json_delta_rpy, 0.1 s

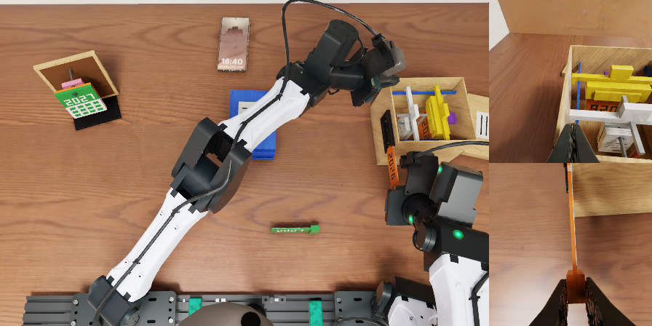R 221 -283 105, 55 1 -83, 1 -100 -1, 12. L 445 -285 150, 7 -95 -31, -100 -8 1, 0. Camera 3 20 883, 34 0 -94, 0 -100 0

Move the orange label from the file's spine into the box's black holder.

{"right": {"position": {"x": 2.6, "y": -0.2, "z": 0.6}, "grip": 0.10}}
